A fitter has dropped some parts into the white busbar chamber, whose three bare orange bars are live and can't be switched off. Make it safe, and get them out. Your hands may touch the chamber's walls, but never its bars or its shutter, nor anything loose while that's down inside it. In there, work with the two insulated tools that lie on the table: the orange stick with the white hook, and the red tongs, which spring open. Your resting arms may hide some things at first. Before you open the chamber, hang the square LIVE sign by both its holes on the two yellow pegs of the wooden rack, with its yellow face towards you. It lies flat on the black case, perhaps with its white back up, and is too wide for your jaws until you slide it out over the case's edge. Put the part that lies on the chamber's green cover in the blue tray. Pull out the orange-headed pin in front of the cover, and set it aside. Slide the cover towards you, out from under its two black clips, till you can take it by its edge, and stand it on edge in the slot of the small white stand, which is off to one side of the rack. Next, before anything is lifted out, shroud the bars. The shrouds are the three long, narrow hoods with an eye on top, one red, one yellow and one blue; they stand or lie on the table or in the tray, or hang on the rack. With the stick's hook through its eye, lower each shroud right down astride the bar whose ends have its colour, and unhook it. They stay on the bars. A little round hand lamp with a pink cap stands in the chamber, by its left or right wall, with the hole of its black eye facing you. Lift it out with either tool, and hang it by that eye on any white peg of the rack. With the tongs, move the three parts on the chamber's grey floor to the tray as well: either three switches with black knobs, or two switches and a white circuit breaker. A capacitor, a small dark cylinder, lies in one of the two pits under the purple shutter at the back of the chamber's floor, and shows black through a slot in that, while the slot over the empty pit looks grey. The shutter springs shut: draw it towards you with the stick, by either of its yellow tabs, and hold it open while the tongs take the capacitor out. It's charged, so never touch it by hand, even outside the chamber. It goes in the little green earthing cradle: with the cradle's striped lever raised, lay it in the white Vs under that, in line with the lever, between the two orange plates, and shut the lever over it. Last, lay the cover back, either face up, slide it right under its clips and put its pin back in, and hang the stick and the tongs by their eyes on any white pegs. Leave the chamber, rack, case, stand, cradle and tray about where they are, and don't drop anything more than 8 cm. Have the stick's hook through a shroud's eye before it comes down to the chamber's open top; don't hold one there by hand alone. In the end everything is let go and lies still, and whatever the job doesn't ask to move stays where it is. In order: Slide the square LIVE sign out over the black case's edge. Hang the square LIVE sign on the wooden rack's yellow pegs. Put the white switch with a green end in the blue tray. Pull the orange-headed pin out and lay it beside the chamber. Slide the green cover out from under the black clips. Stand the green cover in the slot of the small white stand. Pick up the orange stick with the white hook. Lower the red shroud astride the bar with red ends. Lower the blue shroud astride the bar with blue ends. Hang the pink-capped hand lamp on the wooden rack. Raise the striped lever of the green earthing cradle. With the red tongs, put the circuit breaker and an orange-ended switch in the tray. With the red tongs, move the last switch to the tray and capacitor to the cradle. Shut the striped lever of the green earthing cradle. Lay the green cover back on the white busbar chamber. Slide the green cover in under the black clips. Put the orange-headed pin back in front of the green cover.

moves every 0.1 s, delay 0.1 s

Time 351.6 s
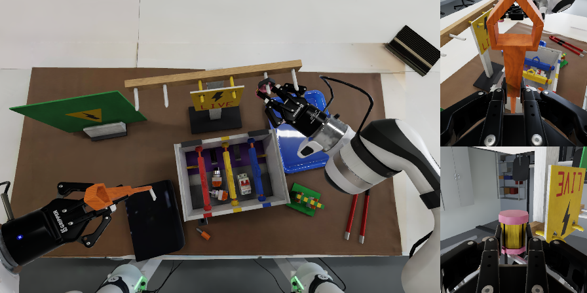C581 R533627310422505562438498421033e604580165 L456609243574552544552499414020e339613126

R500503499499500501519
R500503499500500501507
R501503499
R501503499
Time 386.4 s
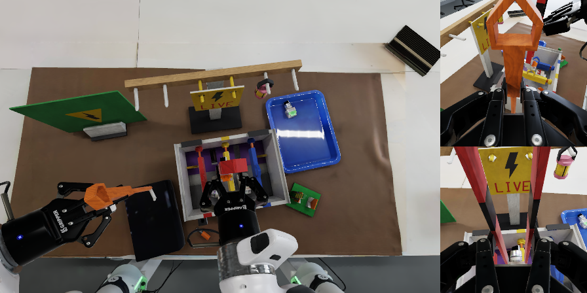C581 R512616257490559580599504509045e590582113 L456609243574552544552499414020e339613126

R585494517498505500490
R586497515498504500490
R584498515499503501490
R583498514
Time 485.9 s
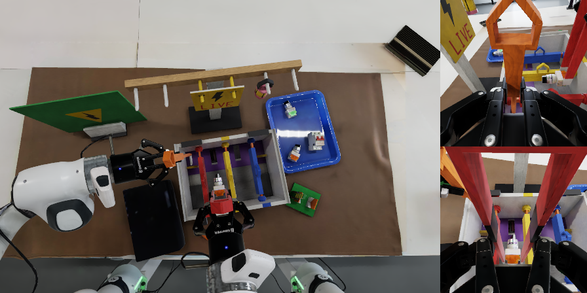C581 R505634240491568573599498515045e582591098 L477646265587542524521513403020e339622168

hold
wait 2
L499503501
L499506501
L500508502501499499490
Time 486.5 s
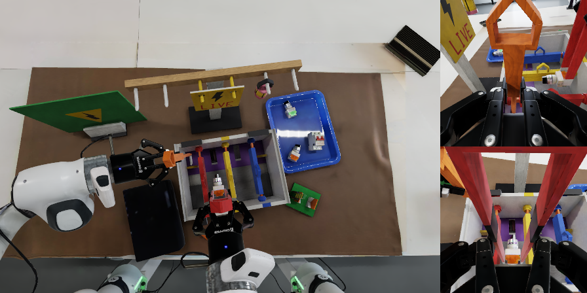C581 R505634240490568572599498515045e582591099 L477646265587542524521513403020e339622168

L500509502
L501506501
L502503500
L503500499
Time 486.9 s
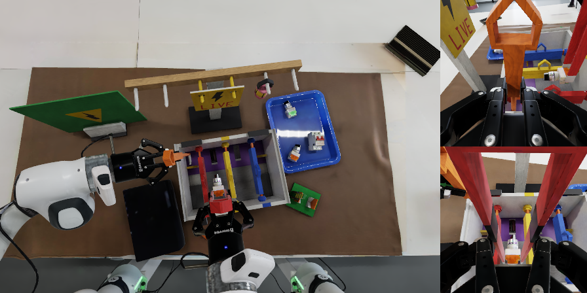C581 R505633240490568572599499515045e582591099 L476648266587543524521513403020e339622168

L503500499
L503500498
L502501498
hold
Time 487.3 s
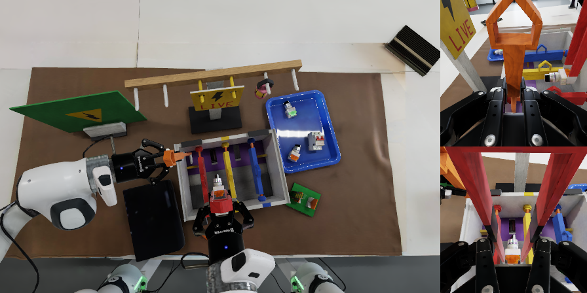C581 R505633240490568572599499515045e582591099 L477648266587542525521514403020e339622169

hold
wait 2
L499502500
L499504500
L499505500
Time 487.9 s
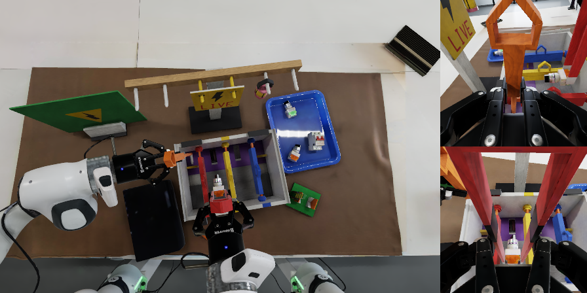C581 R505633240490568572599499515045e582591099 L477648266588541525521514403020e339623169

L500506500
L500506500
L500506500
L500506500
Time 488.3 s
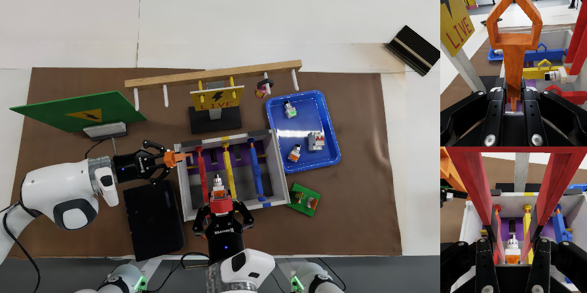C581 R505633240490568572599499515045e582591099 L477650266588541525522514403020e339623169

L500506500
L501506500
L501507500
L501508500
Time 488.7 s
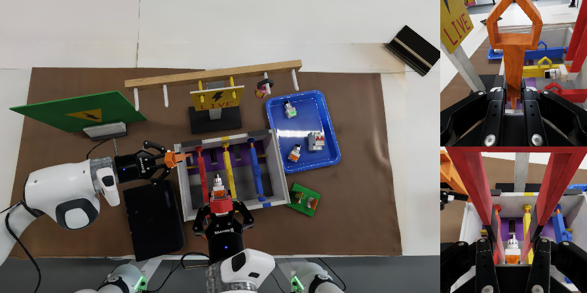C581 R505634240490568572599498515045e582591099 L477652265587541525522514403020e339623169

L501509499
L502507494499501500490
L502505489498501500490
L502502486497501499490
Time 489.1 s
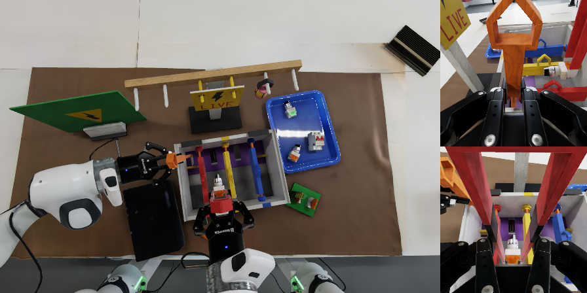C581 R505634240491568572599498515045e582591099 L477655265588541525521513403020e339624169

L501501483496500499490
L501500481496500499490
L500499480495499500490
L499499479494499500490
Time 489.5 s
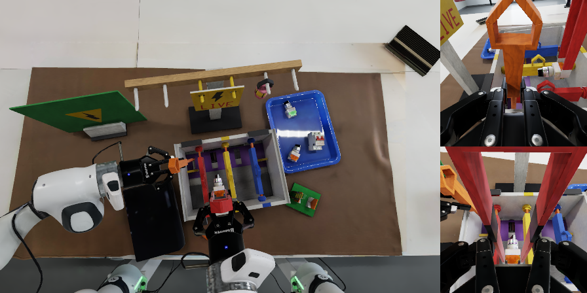C581 R505634240491568572599498515045e582591098 L479655261588541523519512403020e338624169

L499499480493499500490
L499499480493498500490
L499500481492498499490
L499500482492498499490
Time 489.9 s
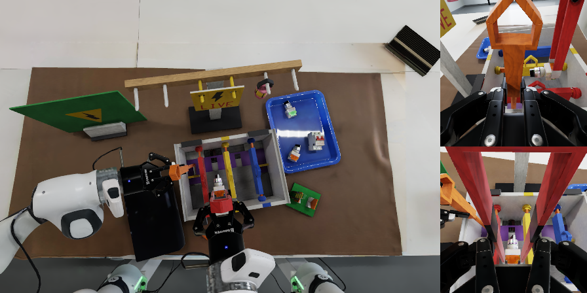C581 R505634240491568572599498515045e582591098 L480655256588541521519511402020e337624166

L499500484492498499490
L498500488493498500490
L498500491494498500490
L498500494494498500490
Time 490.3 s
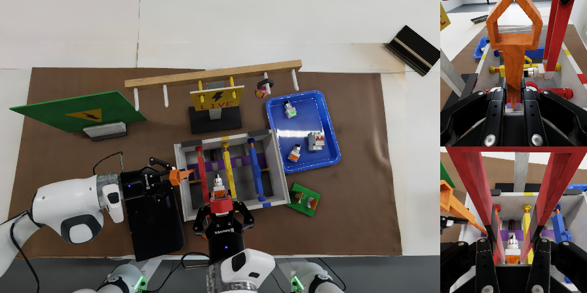C581 R505634240491568572599498515045e582591098 L480655253589541521519509402020e337624165

L498500495494498500490
L498500496494498500490
L498500496494498500490
L498500496495499500490
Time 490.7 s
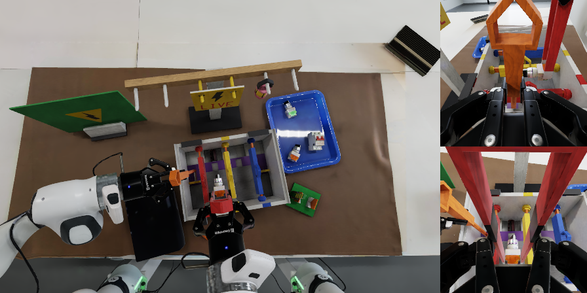C581 R505633240491568572599498515045e582591098 L480655252589541521519507402020e337624164

L498501497497499501490
L499503498
L500503498
L501504498
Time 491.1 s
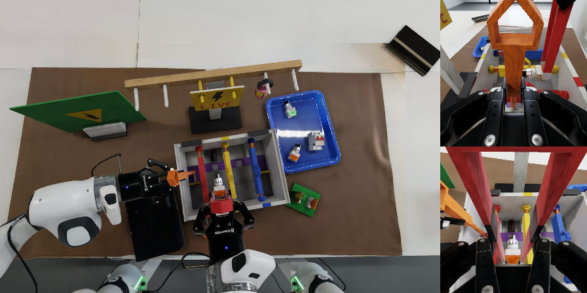C581 R505633240491568573599498515045e582591098 L479654252589541521521504402020e336624163

L501504499
L501504499
L501504499
L501504499
L501504500
L501504500
L500504500
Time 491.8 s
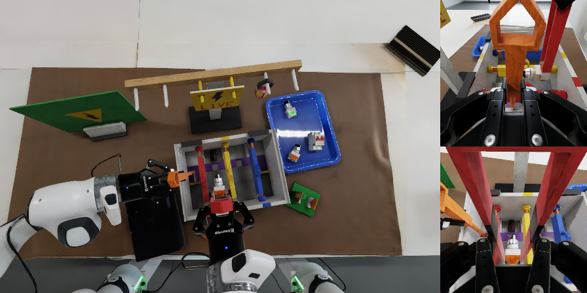C581 R505633240491568573599498515045e582591098 L479654251589542520520504402020e336623163

L500503501
hold
hold
L500499502
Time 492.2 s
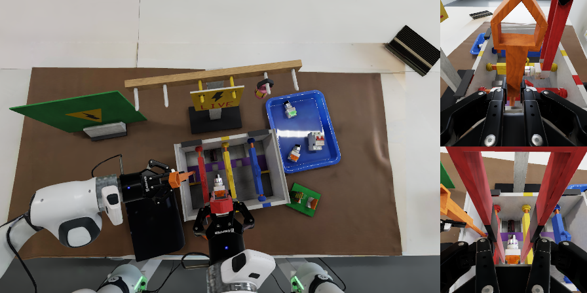C581 R505633240491568573599498515045e582591098 L480656251588543520520504402020e337622163

L500498502
L500498502
L500498502
R499503500 L500498502
R499506500 L500498502
R500509500 L500498502
R499511500 L500498502
R498512500 L500498502
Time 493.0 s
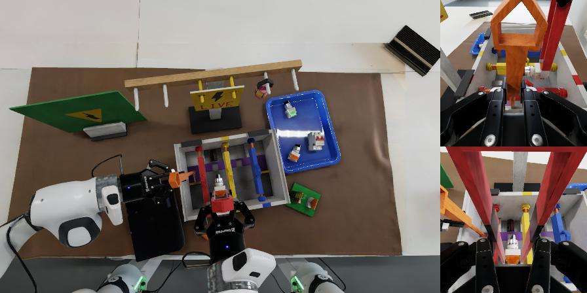C581 R506635240491568572599498514045e582591098 L480656251588543520520504402020e337622163

R497512499 L500498502
R496509499 L500498502
R496509500 L500498501
R496509500 L500498501
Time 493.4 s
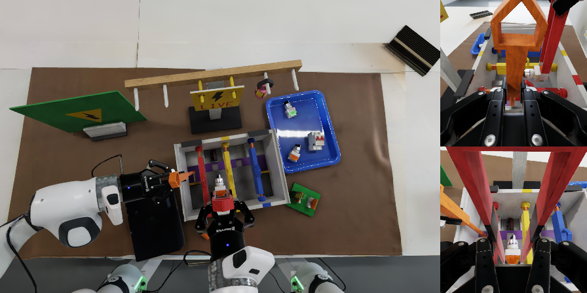C581 R506637240491568572599498514045e582592098 L479656251588543520520504402020e337622163

R497509500
R497510501
R496511501
R496511501
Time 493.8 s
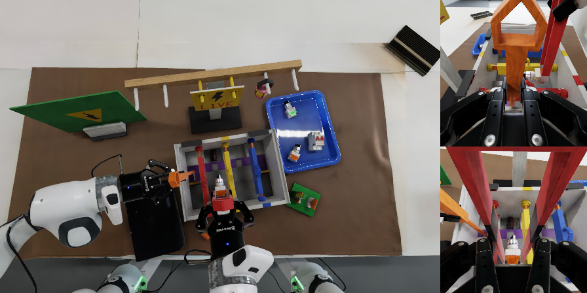C581 R506640239491568572599498514045e582592098 L479655251588543520521504402020e337622163

R496511501
R496511502
R496510502
R496511502
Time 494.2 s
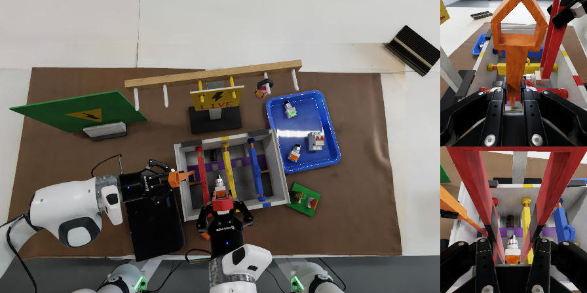C581 R506642239491568572599498514045e582592098 L479655251588543520521504402020e337622163

R496511503
R496510503
R496511503
R495511503
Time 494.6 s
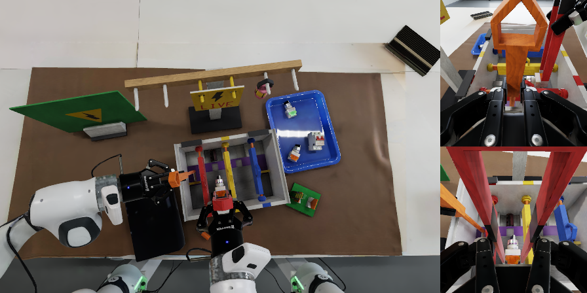C581 R507645239491568572599498514045e581592098 L479655251588543520521504402020e337622163

R495510503
R495511503
R495511503
R495510503
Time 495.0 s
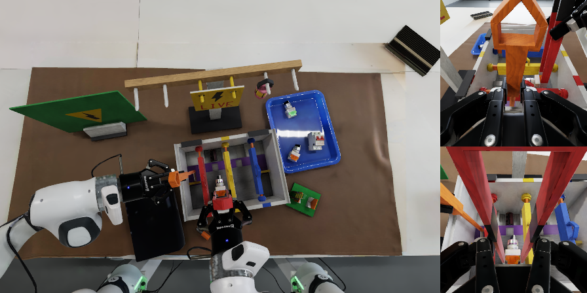C581 R507647239491568573599498514045e581592098 L479655251588543520521504402020e337622163

R494511503
R494511503
R494509503
R494509503
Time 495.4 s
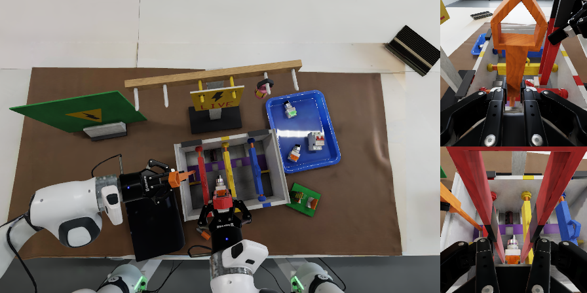C581 R507650239492568573599497514045e580593098 L479655251588543520521504402020e337622163

R494509502
R493510502
R493511502
R493511502
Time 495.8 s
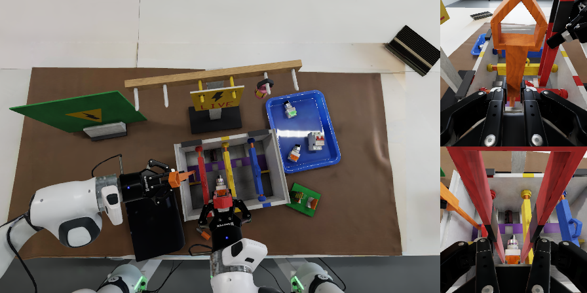C581 R507652239492568573599497514045e579593098 L480655251588543520521504402020e337622163

R493511502
R493510502
R493510502
R493511502
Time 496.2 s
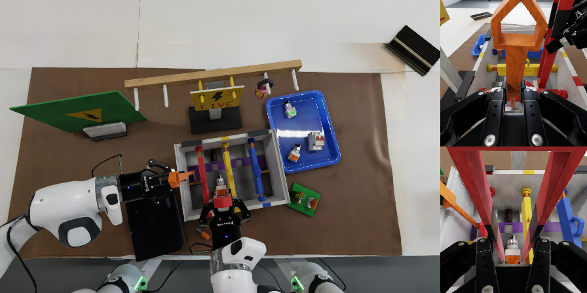C581 R507654239492568573599497514045e578593098 L480655251588542520521504402020e337622163

R492511502
R492511502
R492511502
R492511502499498502500
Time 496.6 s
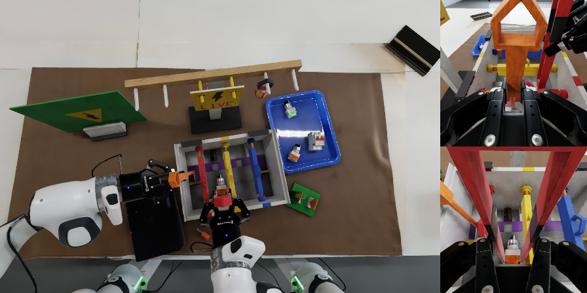C581 R507656239492568573599497513045e578593098 L480655251588542520521504402020e337622163

R492511501499498502500
R491509501498498502500
R491508500498499502500
R491508500498499502500
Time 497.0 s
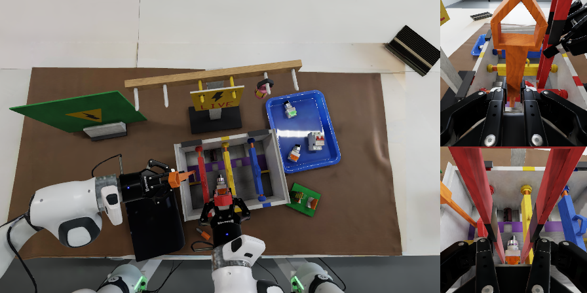C581 R508657240492567574599497514045e577593098 L480655251588542520521504402020e337622163

R491508500498499502500
R491508500498499502500
R491508500498499502500
R491508500498499502500
R492506499497499502500
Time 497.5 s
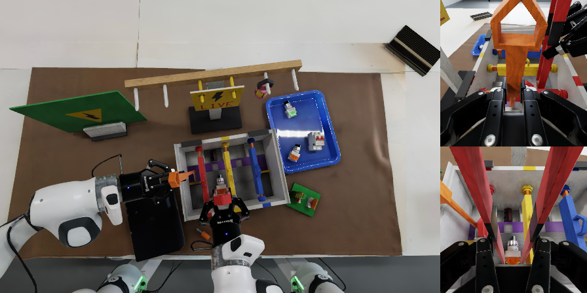C581 R507658240492567574599497514045e577594099 L480655251588542520521504402020e337622163

R493504499497499502500
R494503499497499502500
R494502499497499501500
R495501499
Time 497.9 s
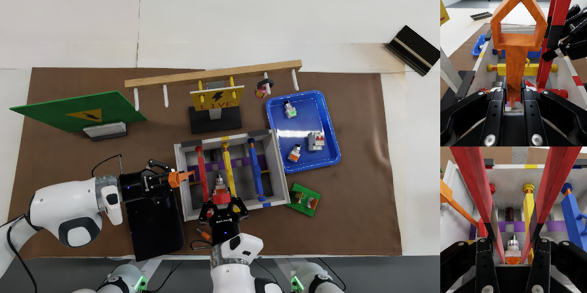C581 R506659240491567573599498514045e576593099 L480655251588542520521504402020e337622163

R497500499
hold
hold
R502498500
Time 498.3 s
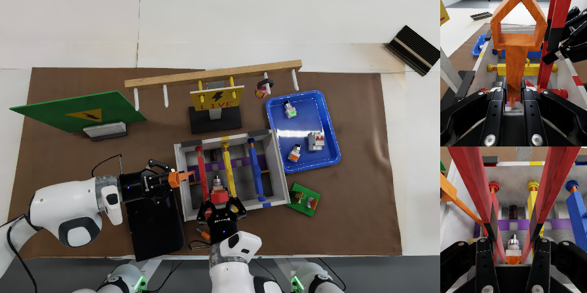C581 R505660240489569572599500515045e577592101 L480655251588542520521504402020e337622163

R502498500
R502498500
R503498500
R503498500
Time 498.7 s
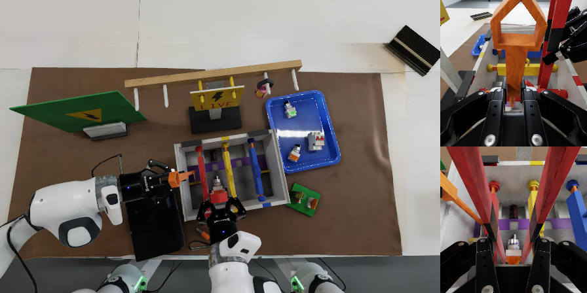C581 R505660240490569572599499515045e577592101 L480655251588542520521504402020e337622163

R503498501
R503498501
R503498501
R503498501
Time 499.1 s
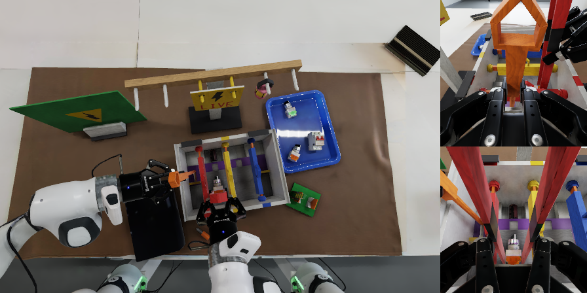C581 R505660240490569572599499515045e577592101 L480655251588542520521504402020e337622163

R503498501
R503498501501500500460
R503498501501500500460
R502498500501500500460
R502499500
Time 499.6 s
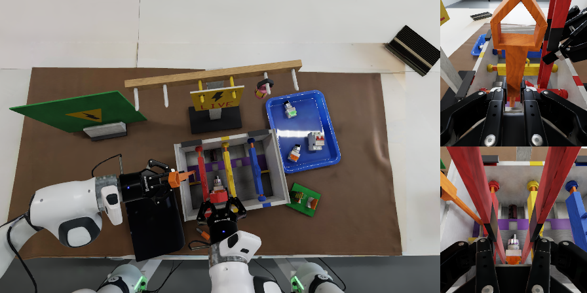C581 R505660240490569572599499515045e577592101 L480655251588542520521504402020e337622163

hold
hold
hold
hold
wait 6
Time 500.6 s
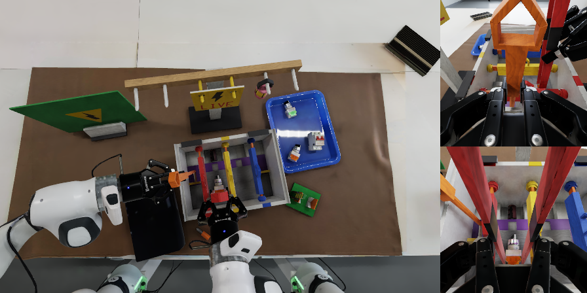C581 R505660240490569572599499515045e577592101 L480655251588542520520504402020e337622163

hold
hold
hold
hold
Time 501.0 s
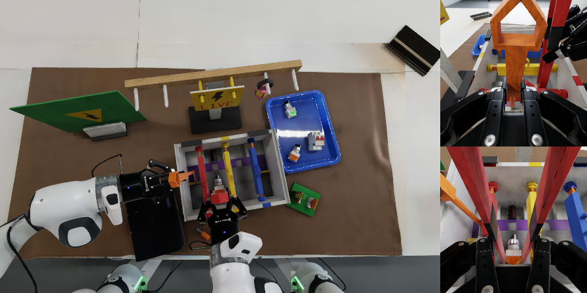C581 R506659240490568572599498515045e577592100 L480655251588542520520504402020e337622163

hold
R500496500
R500492500
R499488500501500501490
R499485500
R499479499
R499474500501500500490
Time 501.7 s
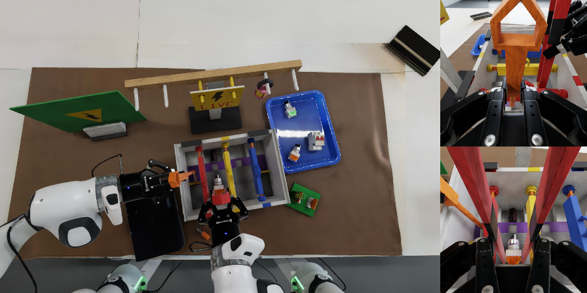C581 R506656240489567573599500515045e578592100 L480655251588542520520504402020e337622163

R499470499
R499468499
R499467499
R499468500
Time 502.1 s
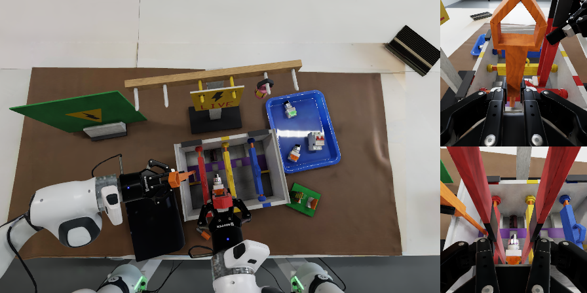C581 R506647240488566574599501516045e581592098 L480655251588542520520504402020e337622163

R499469500
R500470501498501498490
R501464502498501498490
R501458502498501498490
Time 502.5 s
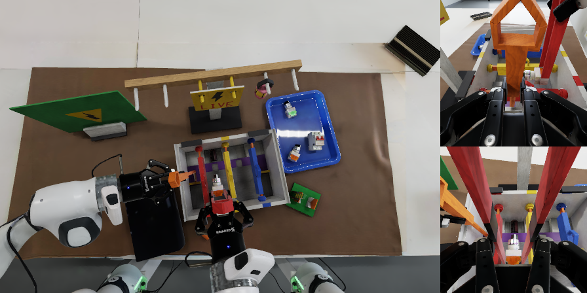C581 R505637239487565575599501516045e583592097 L480655251588542520520504402020e337622163

R502447503498501497490
R503439503498501497490
R523448517498503497490
R542461532498506497490
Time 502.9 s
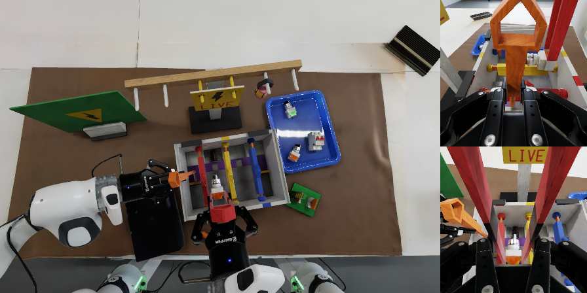C581 R505619239487565575599502516045e585591097 L480655251588542520520504402020e337622163

R562481547498507497490
R573496556497507497490
R578506562497506496490
R578511565497505497490
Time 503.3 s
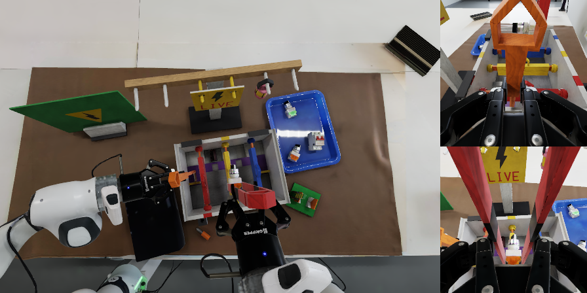C581 R524611249492565576600502509045e586589099 L480655251588542520520504402020e337622163

R575514566497504497490
R574516567496503498490
R573517568496503498490
R573518569496502498490
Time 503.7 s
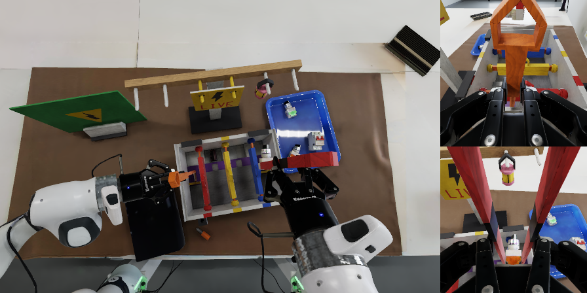C581 R544610263495564576600501505045e588586104 L480655251588542520520504402020e337622163

R573521569496502498490
R572525569496502498490
R568540566495503498490
R563553563495503498490
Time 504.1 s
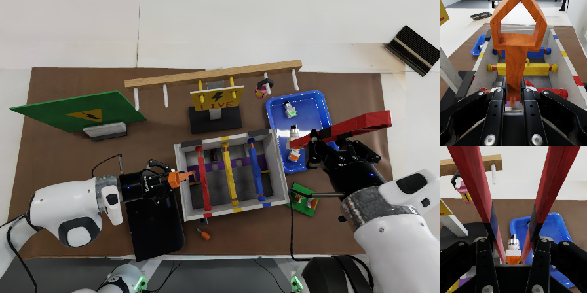C581 R566611278498564577600501501045e591581114 L480655251588542520520504402020e337622163

R550573555495503498490
R541588548496502498490
R531599538496502499490
R524604531495502500490
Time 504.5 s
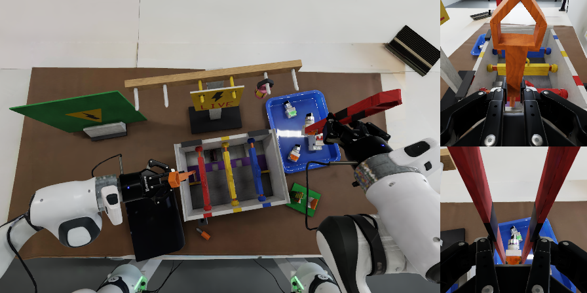C581 R583628292503564577600499498045e594578129 L480655251588542520520504402020e337622163

R514599522495502501490
R508593517496501501490
R502578513496501502490
R499567509497500503490
